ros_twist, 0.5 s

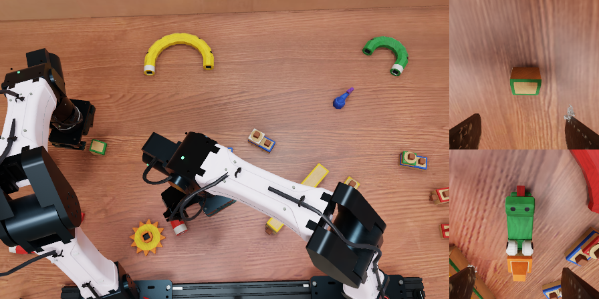R 211 51 121, 8 -12 -99, 88 48 1, 60. L 355 352 92, 0 0 -100, 99 -16 0, 58. Camera 19 24 908, 34 1 -94, -2 -100 -1

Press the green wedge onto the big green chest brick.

right_twist: {linear: {x: -0.001, y: 0.000, z: 0.000}, angular: {x: -0.01, y: -0.01, z: 0.00}}
right_gripper: {position: 0.060}
left_twist: {linear: {x: -0.005, y: -0.002, z: -0.045}, angular: {x: -0.01, y: 0.03, z: 0.01}}
left_gripper: {position: 0.057}
